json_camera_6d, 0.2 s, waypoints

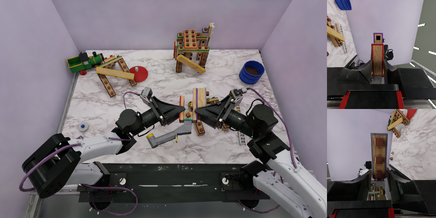R 130 11 656, -81 -47 34, 16 39 91, 47. L 63 3 671, 86 -51 9, -14 -40 -90, 31. Camera 848, 0 -48 -88
{"right": {"position": [0.130, 0.011, 0.656], "rotation": [0.559, -0.792, 0.245, 0.158, 0.392, 0.906], "gripper": 0.047}, "left": {"position": [0.063, 0.003, 0.671], "rotation": [-0.496, -0.761, 0.419, -0.143, -0.404, -0.904], "gripper": 0.031}}

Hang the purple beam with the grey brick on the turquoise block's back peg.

{"right": {"position": [0.130, 0.012, 0.654], "rotation": [0.548, -0.798, 0.251, 0.154, 0.391, 0.907], "gripper": 0.049}, "left": {"position": [0.064, 0.003, 0.671], "rotation": [-0.490, -0.766, 0.416, -0.141, -0.401, -0.905], "gripper": 0.000}}
